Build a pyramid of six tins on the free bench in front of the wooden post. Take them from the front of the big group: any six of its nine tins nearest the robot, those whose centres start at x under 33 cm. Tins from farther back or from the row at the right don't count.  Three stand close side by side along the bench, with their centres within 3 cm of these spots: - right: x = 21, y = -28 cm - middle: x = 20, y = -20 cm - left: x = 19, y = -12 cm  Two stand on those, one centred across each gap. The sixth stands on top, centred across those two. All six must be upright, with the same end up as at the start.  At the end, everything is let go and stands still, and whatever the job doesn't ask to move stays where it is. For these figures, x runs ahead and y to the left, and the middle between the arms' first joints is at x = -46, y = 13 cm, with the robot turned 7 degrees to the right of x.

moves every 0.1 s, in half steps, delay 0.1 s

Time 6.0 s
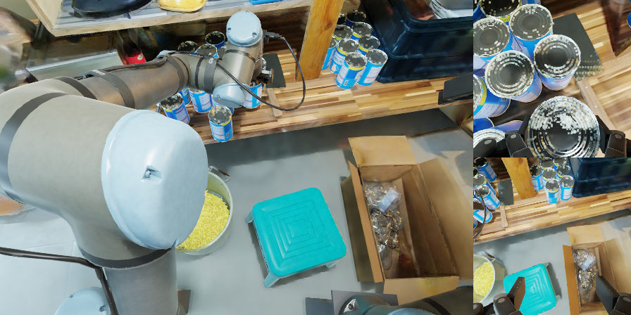C563 R592588321502589545600501494087 L507660403508591540598500480075

L602500535
L632498536497500500490
L656500533
L675502523
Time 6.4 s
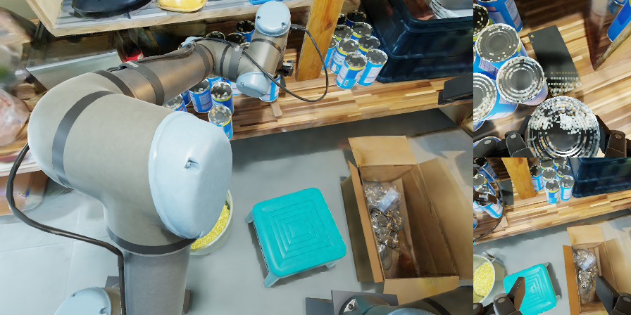C563 R592588321502589545600501494087 L529659409508591540598500480075

L685506511
L691508495
L686510480
L675514468
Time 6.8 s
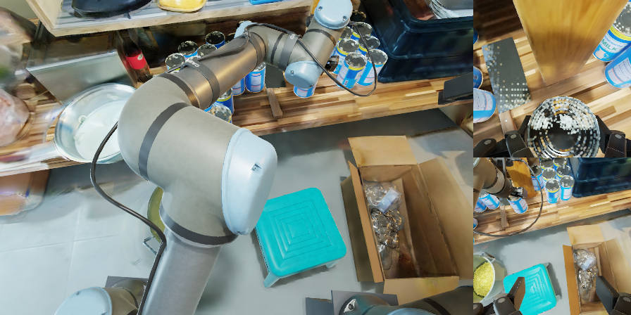C563 R592588321502589545600501494087 L558659410508591540598500480075

L653516460
L627514459
L595512463
L558510476
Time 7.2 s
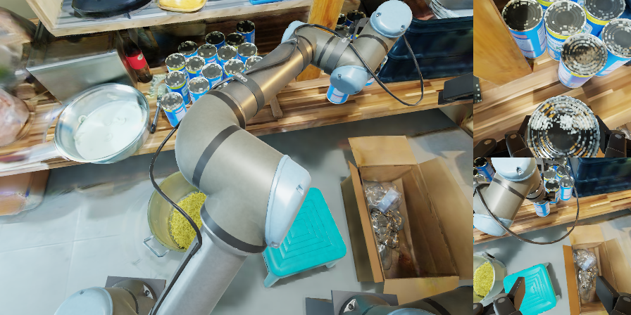C563 R592588321502589545600501494087 L587660403508591540598500480075

L526510488
L505508497
L501506498
L500506500
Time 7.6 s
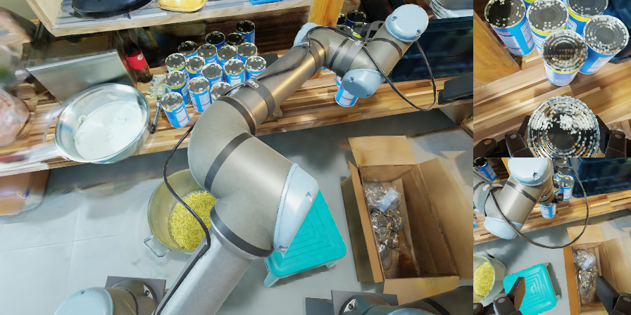C563 R592588321502589545600501494087 L590661401508591540598500480075

L500506500
L500506500
L500506500
L500506500
L500506500
L500504500
L500504500
L500504500
L500504500
L500504500
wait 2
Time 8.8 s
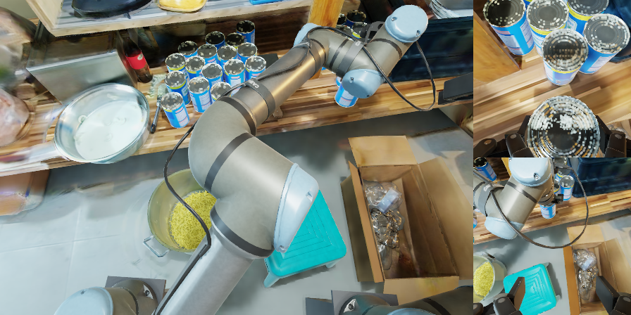C563 R592588321502589545600501494087 L590661401508592539598500480075

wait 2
L499510507
L497520513
L496526520
L493526523
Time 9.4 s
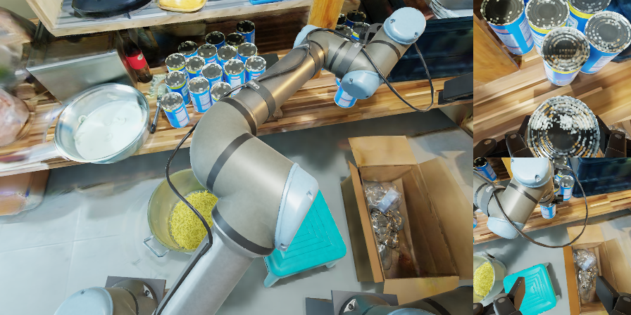C563 R592588321502589545600501494087 L590664403508592539598500480075

L496524523501500498490
L496526523
L496524520
L497520513
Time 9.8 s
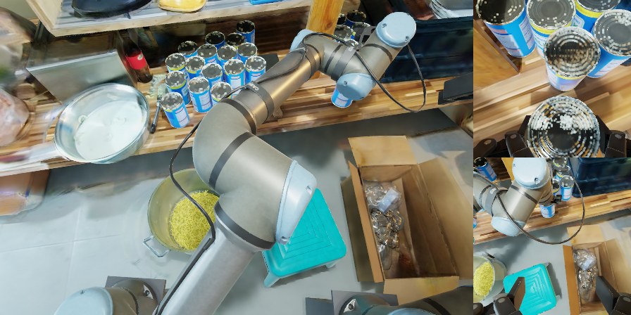C563 R592588321502589545600501494087 L589669407508591540598500480075

L498514506
L500508503500500500514
L499506502500500500512
L498506499500500500512
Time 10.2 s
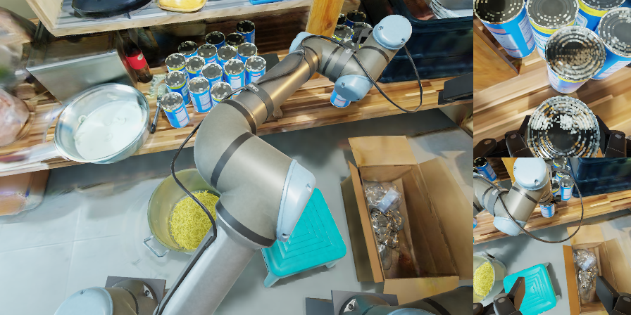C563 R592588321502589545600501494087 L589670408509591540598500480082

L498504499500500500505
hold
L499496502
L498486496
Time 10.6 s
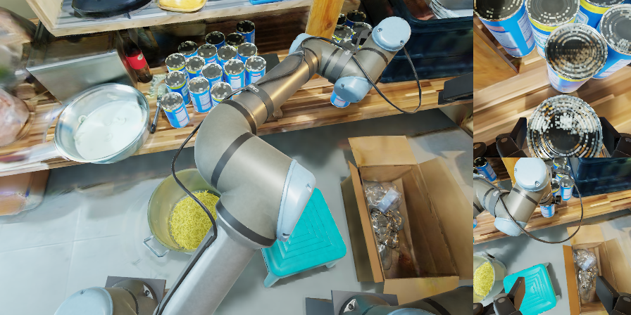C563 R592588321502589545600501494087 L589671407508591540598500480087

L498476490
L496466486
L497464485
L496472489
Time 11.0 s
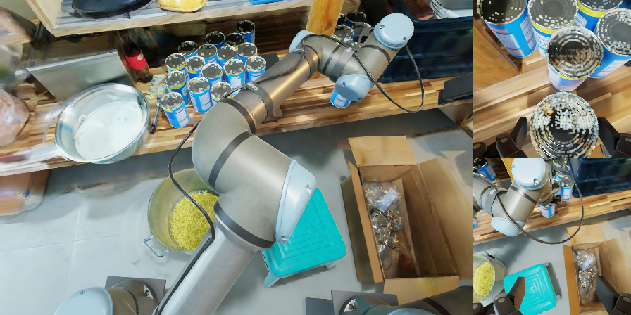C563 R592588321502589545600501494087 L589668406508591540598500480087

L498472487
L498472487
L497466485
L497466485
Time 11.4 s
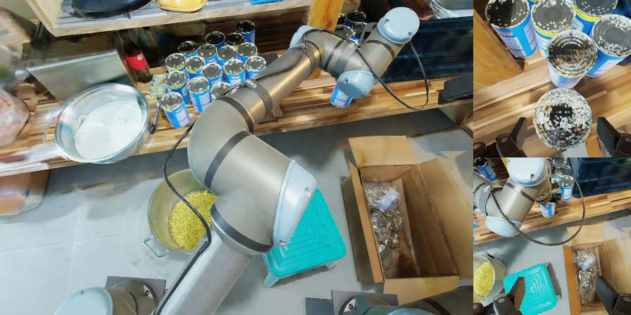C563 R592588321502589545600501494087 L588662404508591540598500480087

L498472487
L498484493
L500494497
hold
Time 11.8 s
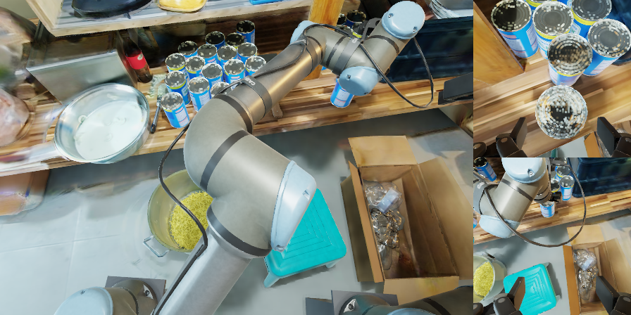C563 R592588321502589545600501494087 L588659402508591540598500480087

L500496500
L498496499
L498496499
L498496499
L500494500
L500494500
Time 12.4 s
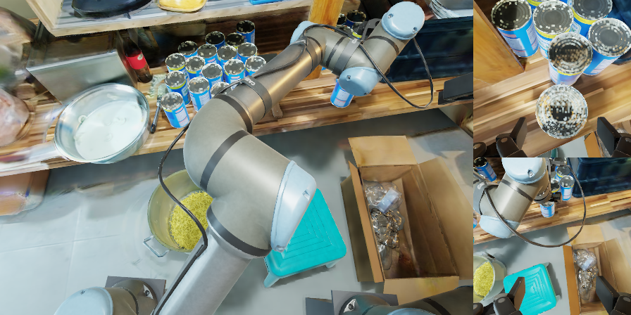C563 R592588321502589545600501494087 L588659402508591540598500480087

L500494500
L500496500
L500496500
L500496500
L490496502500498500500
L464494511500492500500
L424492524500484500500
L379490536500478500500
L346490539500472500500
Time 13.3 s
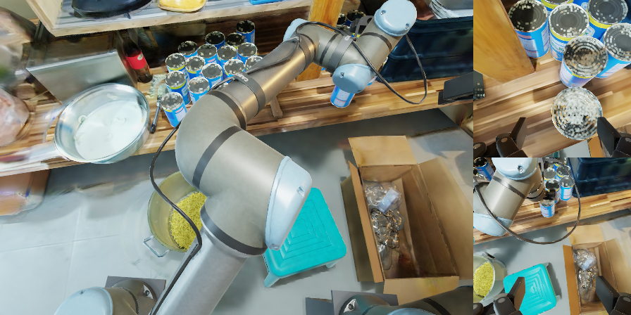C563 R592588321502589545600501494087 L580658405506591540599500486087

L315490534500466500500
L295492522500462500500
L279494506500460500500
L274496488500458500500
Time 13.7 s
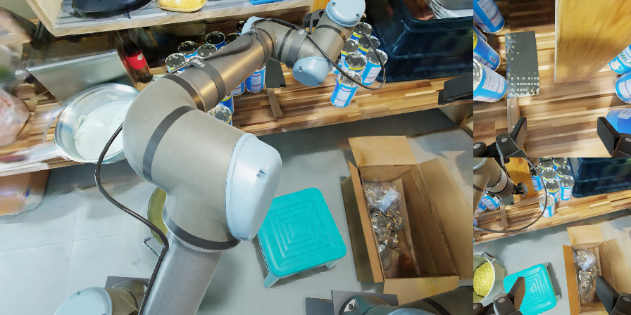C563 R592588321502589545600501494087 L542656410496591541600500509087

L276500469500458500500
L288504453500460500500
L305510441500464500500
L329510438500468500500
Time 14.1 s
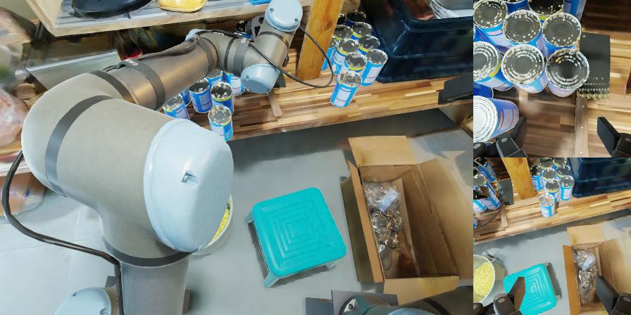C563 R592588321502589545600501494087 L503657403486591538594500534087

L361510441500472500500
L397510449500478500500
L436508467500486500500
L472504484
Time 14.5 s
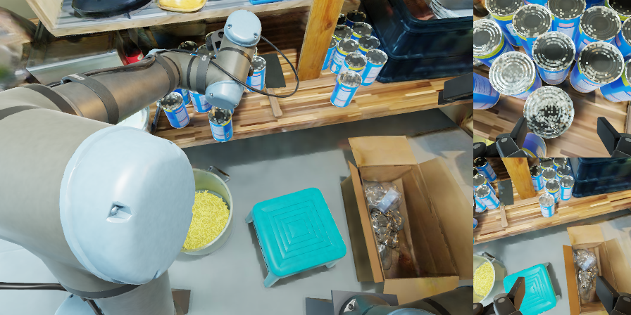C563 R592588321502589545600501494087 L483658393481591536588500547087

L493502496
hold
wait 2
L495514503
L492524506
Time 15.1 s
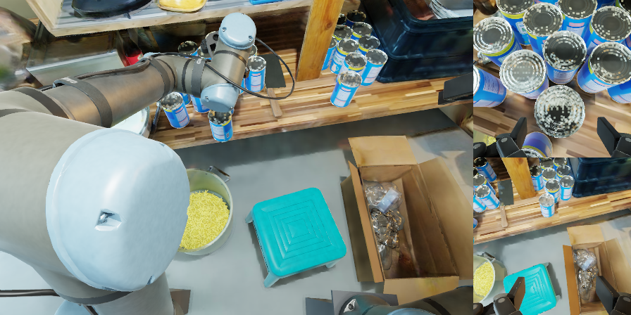C563 R592588321502589545600501494087 L482658393481591536588500548087

L491526508
L492528509
L494530510
L492536512
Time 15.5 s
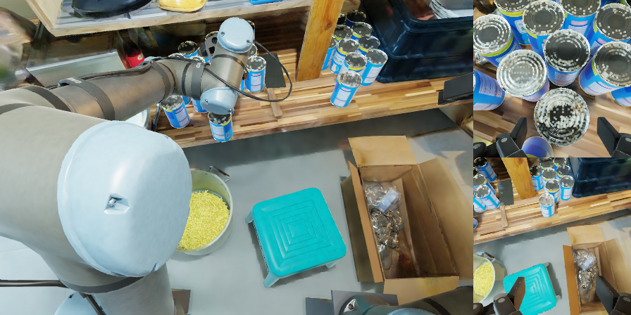C563 R592588321502589545600501494087 L481663395481591536588500548087

L494534510
L492534512
L494532510
L495526509
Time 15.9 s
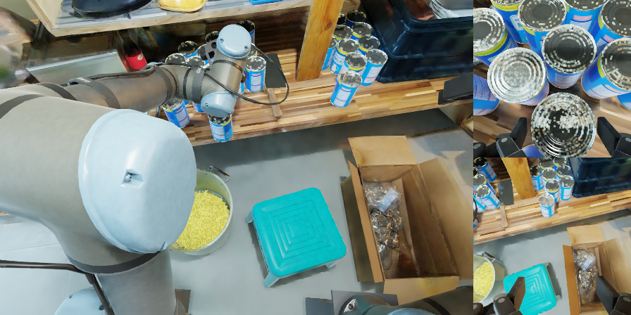C563 R592588321502589545600501494087 L479668397480591536588500548087

L498518506
L499512502499502502465
L499506502499502502465
L499504502500502500467
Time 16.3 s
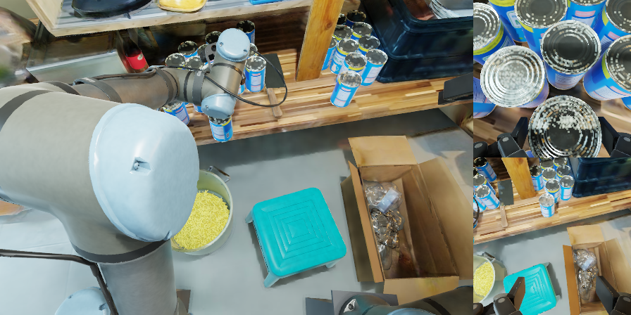C563 R592588321502589545600501494087 L479670397480591536588500548080

L500504500500500500478
L502504501500500500478
L500504500498500499477
L507494501
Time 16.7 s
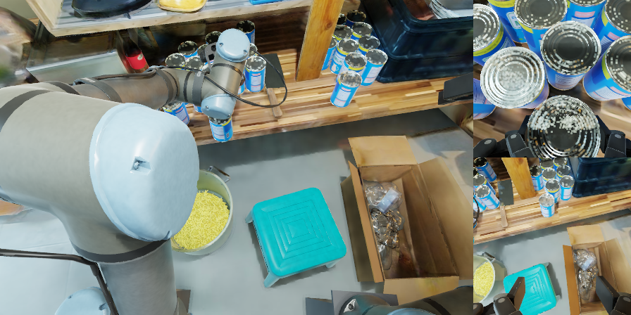C563 R592588321502589545600501494087 L479670397480591536588500547075

L511482502
L517472501
L517466504
L519466506
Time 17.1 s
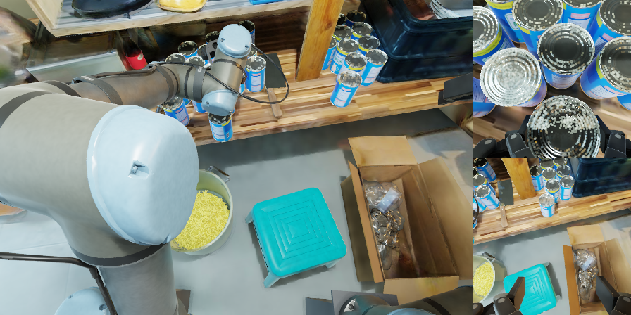C563 R592588321502589545600501494087 L481667397481592535588500547075

L518466507
L517468504
L510478503
L506488502
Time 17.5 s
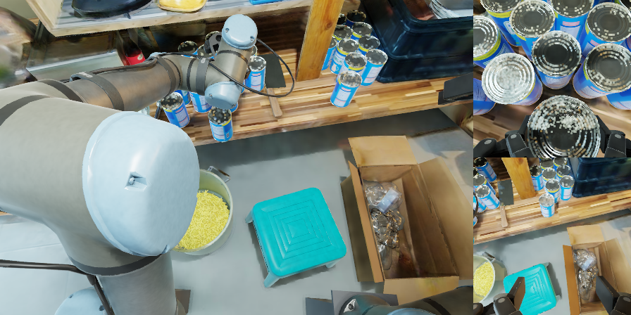C563 R592588321502589545600501494087 L484663398481592535588500547075

L500494503
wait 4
L509498505500504500490
L532498512499514502490
L567500520497528500490
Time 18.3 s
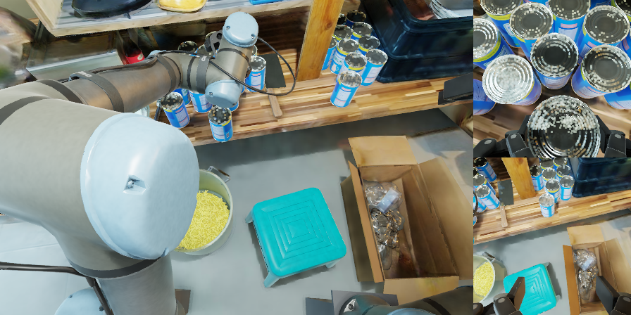C563 R592588321502589545600501494087 L485661399481591536589500546075

L604506526496544499490
L633506529494556498490
L657506529494566498490
L672506523494574498490
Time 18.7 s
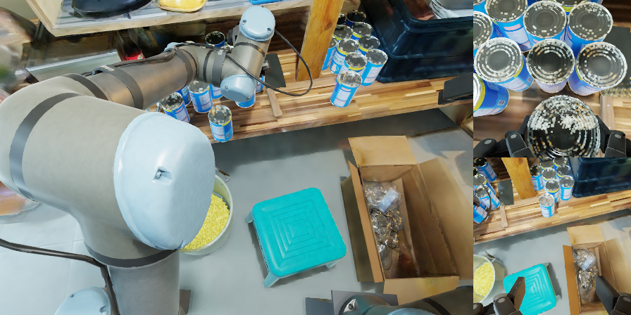C563 R592588321502589545600501494087 L507661404494593538599500515075

L683506517496578499490
L686504507498580499490
L684504497501578498490
L672506487504572498490
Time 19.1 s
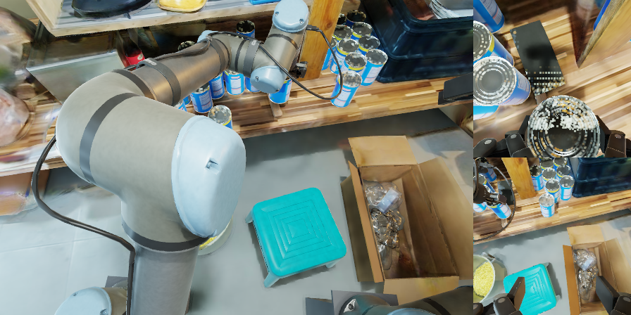C563 R592588321502589545600501494087 L539661406513593535594499466075

L656504484504566498490
L632506478504556498490
L601504481504544498490
L563506485503526500490
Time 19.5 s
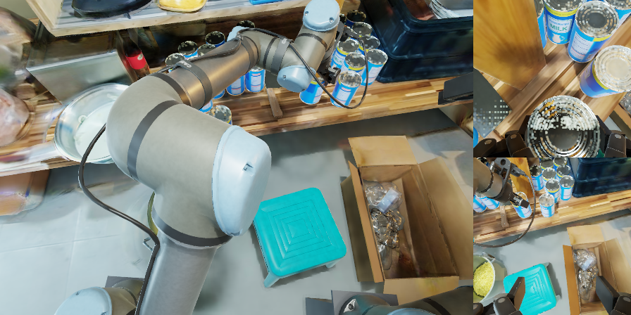C563 R592588321502589545600501494087 L564661403526592530576500435075

L529504493501510498490
L507506498
L501506498
hold
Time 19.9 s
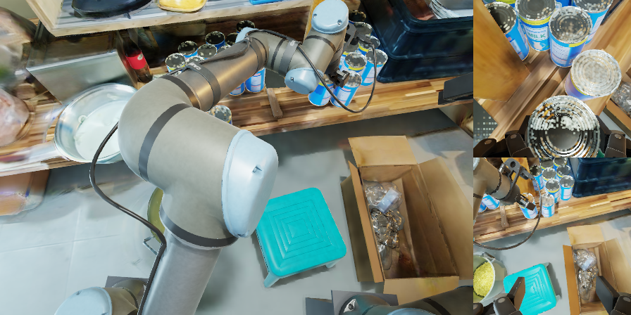C563 R592588321502589545600501494087 L568661402528591530573500431075

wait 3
L504514501
L509526502
L511534502499502502490
L513534500
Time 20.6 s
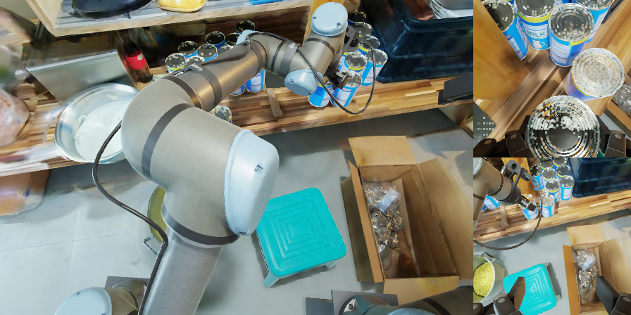C563 R592588321502589545600501494087 L568664403528591529573500431075

L513532500
L513532500
L509524502
L504518501
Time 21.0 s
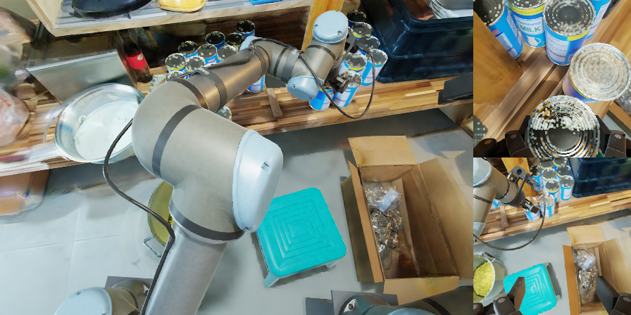C563 R592588321502589545600501494087 L570669403528592529572500431075

L502510501500500500514
L501508498500500500513
L501506498500500500513
L500506497499500502506
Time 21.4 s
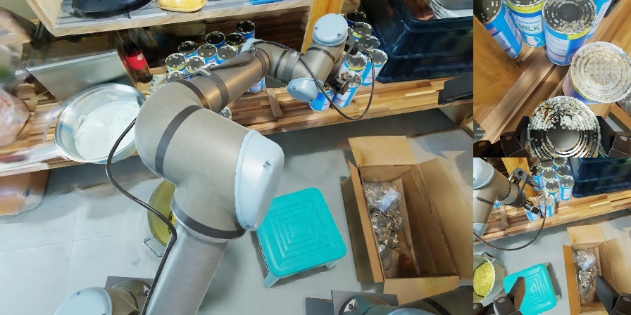C563 R592588321502589545600501494087 L571670403528591529572500431085

L500504497
L500504497
L498494496
L494484492
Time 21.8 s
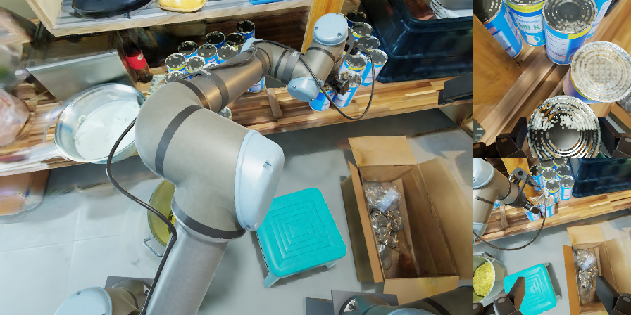C563 R592588321502589545600501494087 L570670403528592529572500431087

L492472488
L489468488
L492476491
L491478492
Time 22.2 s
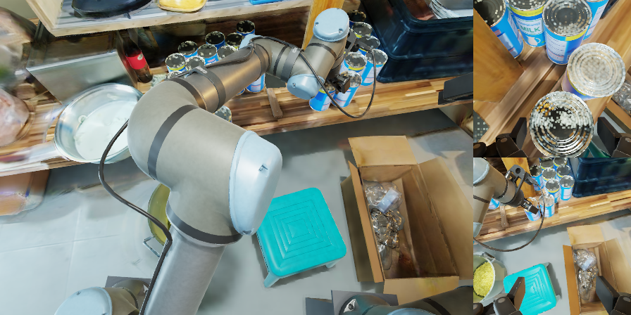C563 R592588321502589545600501494087 L569666402528592529572500431087

L492476491
L489468491
L491468489
L491476492
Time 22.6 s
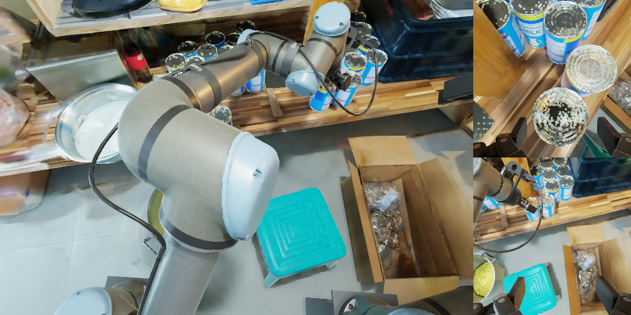C563 R592588321502589545600501494087 L568661400528592529572500431087

L495488493
L497498497
hold
hold
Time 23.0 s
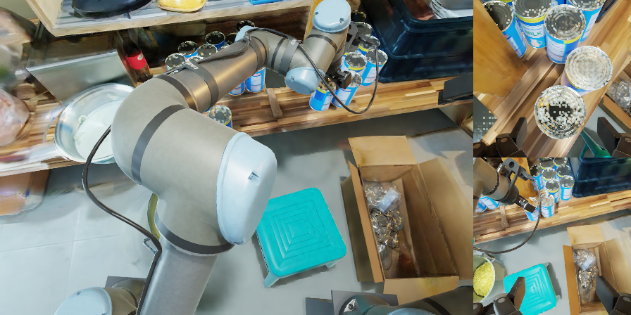C563 R592588321502589545600501494087 L567659399528592529572500431087

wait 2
L489498501
L458494503
L413488507
L369482506
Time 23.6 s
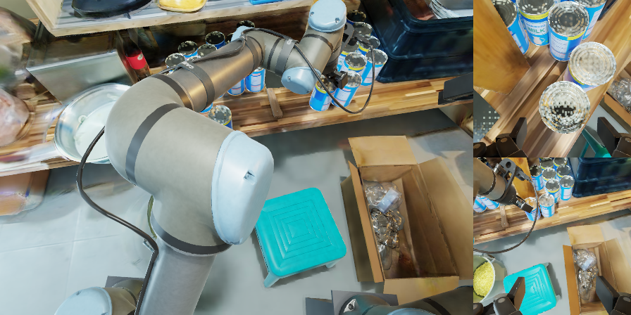C563 R592588321502589545600501494087 L563659400528592528572500431087

L334482497
L311484481
L297488463
L293490444
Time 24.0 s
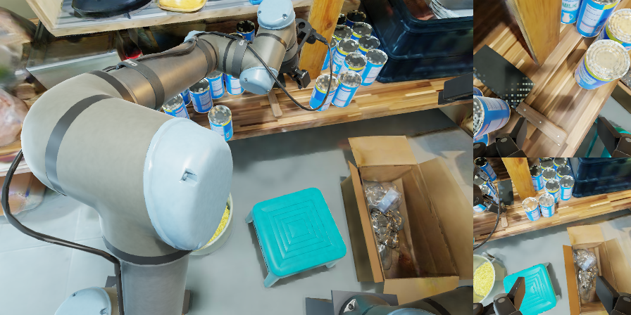C563 R592588321502589545600501494087 L528656397528592528572500431087

L300498426
L314502412
L338508406
L365514406
